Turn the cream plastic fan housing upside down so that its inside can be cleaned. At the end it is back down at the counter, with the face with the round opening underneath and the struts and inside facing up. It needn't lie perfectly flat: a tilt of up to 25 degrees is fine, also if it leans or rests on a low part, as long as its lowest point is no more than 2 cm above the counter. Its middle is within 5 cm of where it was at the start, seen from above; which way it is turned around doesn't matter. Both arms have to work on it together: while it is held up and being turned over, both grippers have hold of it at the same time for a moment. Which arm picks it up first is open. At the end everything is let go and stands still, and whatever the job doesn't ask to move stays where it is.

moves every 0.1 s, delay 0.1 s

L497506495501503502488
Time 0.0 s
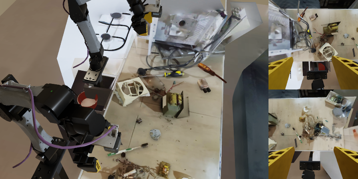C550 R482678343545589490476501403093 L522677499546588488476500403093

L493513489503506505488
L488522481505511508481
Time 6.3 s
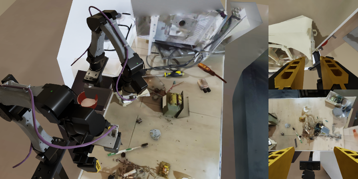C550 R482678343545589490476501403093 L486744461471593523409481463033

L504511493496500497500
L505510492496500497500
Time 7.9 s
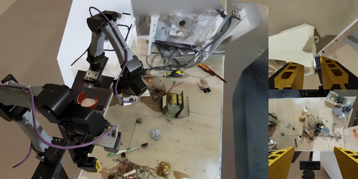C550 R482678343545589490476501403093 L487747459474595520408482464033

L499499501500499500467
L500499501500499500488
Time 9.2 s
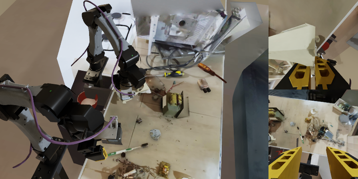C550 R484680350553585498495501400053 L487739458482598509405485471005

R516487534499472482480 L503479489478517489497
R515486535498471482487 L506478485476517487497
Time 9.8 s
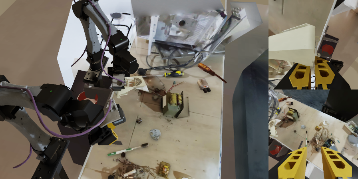C550 R490678362565574519530498405031 L484732457493599484400492495005

R513484537499471481500 L512475477472516484497
R512484537499471481500 L512474475472517483497
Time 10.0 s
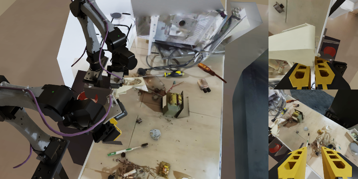C550 R492677366566570527541496409031 L484730456496597475400496502005

R511484537499471481500 L512473474471517483497
R510485536499471481500 L512471472471517483497
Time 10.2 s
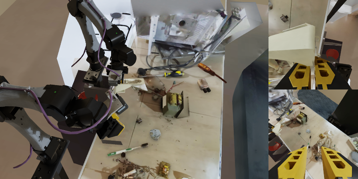C550 R494676371567566534552492415031 L484729454498594465400502509005

R510486537500471482500 L513470472470517482497
R511488536500471482500 L512468471470517481497
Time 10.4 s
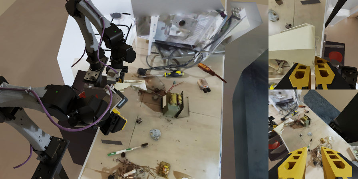C550 R495675375567561542561487422031 L484727452500590456401507515005

R512490536500471483500 L512467471469517481497
R511491536500471483500 L512465470469517480497
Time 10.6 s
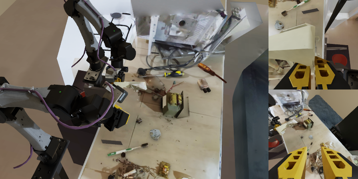C550 R497673380566557550569482430031 L484726450500584446403513520005

R509490536500471483500 L512464470468517480497
R508489536501471483500 L511462471468518479497
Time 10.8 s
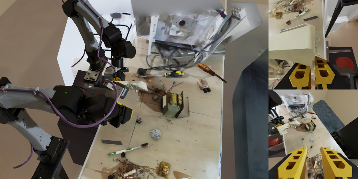C550 R499674384562553557576477439031 L485725448500578438405520524005

R507488536501471482500 L511461471468518478497
R507485536501471481500 L510459471467518477497
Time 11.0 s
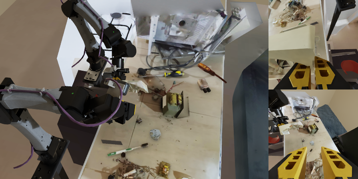C550 R501674389557551565582473449031 L485723445499571430407526528005

R506482536501471480500 L510457472467517477497
R505480535501471480500 L509456474467517477497
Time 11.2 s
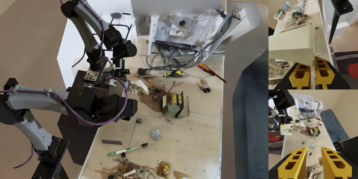C550 R503675393551548571586469460031 L485722443497563422411534530005

R504482535501472480500 L509454475466517477497
R503485534502472482500 L508455476467517477497
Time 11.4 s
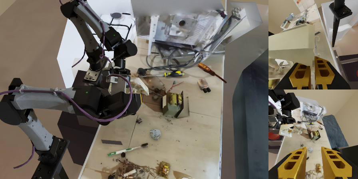C550 R505674398545545577587461471031 L486719440496553415415542531005

R500488533502473484500 L507458478468517477497
R498490530502475486500 L506459481471515478497
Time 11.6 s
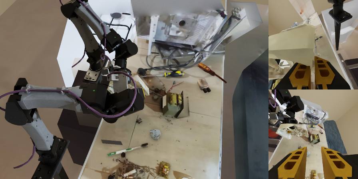C550 R507673402539542582587454482031 L486717437492543410419550531005

R494493526503478490500 L506460485474513479497
R491494522503481492500 L505461488476511480497
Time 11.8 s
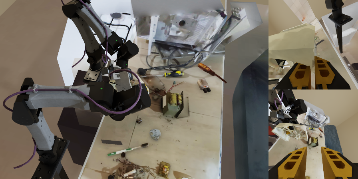C550 R509672406534540585584447492031 L486715435489534407423557530005

R490495519503483494500 L505465490479509482497
R490495517503485496500 L504469492482508484497
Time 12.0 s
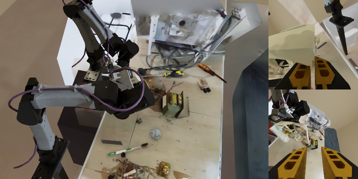C550 R509672409529540587582443498031 L487712433486527405428563528005

R490495516503486497500 L504471494483507486497
R490495513504490499500 L504474496486505489497
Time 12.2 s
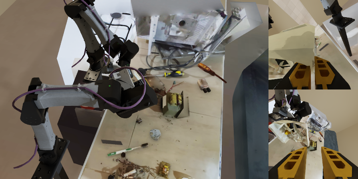C550 R510672410526539588580440504031 L487710432484522404431567527005

R489496512504490500500 L504475496487505490497
R489497513504490500500 L503473495487505489497
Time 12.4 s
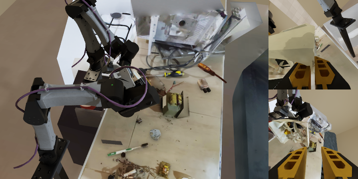C550 R510672412524539589578438507031 L487709432482518403433570526005

R490497513504490501500 L504475496488504490497
R490497511504492502500 L504477497490503491497
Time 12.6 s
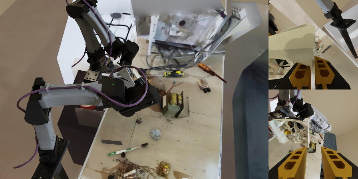C550 R510673413522539590577437509031 L487708431480515403435572525005

R490495508504493503500 L503480498492502492497
R490494506505495503500 L503482499493501493497
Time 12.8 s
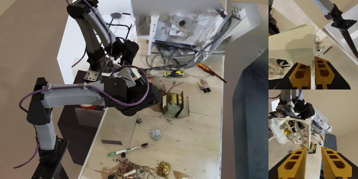C550 R510673413520539590576436511031 L487707431479513403436573524005

R490494506505495503500 L503484499494501493497
R490495506505496504500 L504484499494500493497
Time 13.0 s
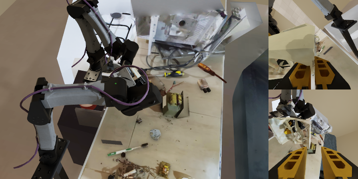C550 R510673414519539590576436511031 L487706430479513403437574523005

R491496505504496504500 L504486500495500494497
R494497504503497503500 L504488500496500495497
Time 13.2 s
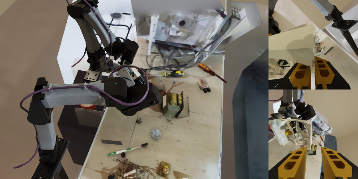C550 R508672414517537591576436511031 L487705430479511403438575522005

R497498502 L503491500497500496497
L502494499498500497497
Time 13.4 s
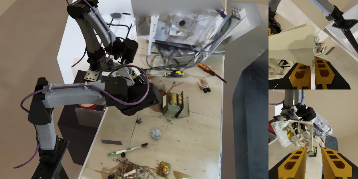C550 R507672415515536592577437512031 L487704431479510403439577521005

L501495499
L501496499
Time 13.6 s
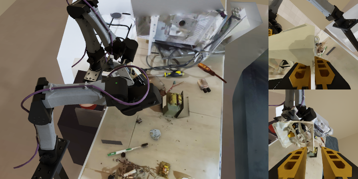C550 R507672415514535592578438512031 L487704431479509403440578520005

L501497499
L501497499
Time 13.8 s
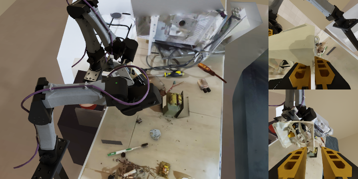C550 R507672415514535593578438512031 L487703430479509403441578520005

hold
hold
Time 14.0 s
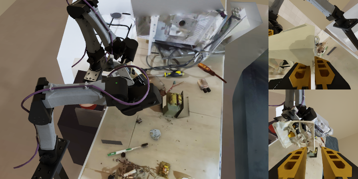C550 R507672415514535593578438512031 L488703430479509403441578520005

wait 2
R502503504
R503506509
R504508514501501500500
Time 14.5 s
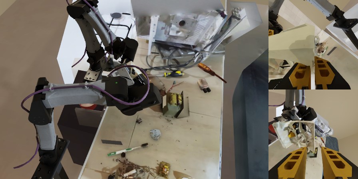C550 R507671416514535593577438512031 L488703430479509403441578520005

R506512517
R507511518
